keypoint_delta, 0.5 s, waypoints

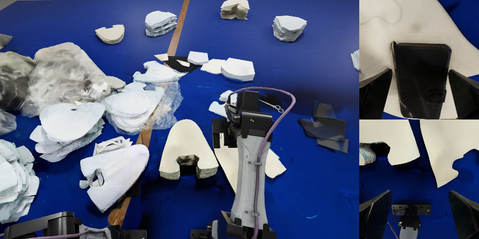R 177 560 322, 1 89 45, 100 0 0, 87. L -527 834 -47, -27 94 23, 67 1 74, 86. Camera 873, -1 78 62, 100 1 0

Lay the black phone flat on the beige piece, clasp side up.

R500500500 L509417504507500504501503497
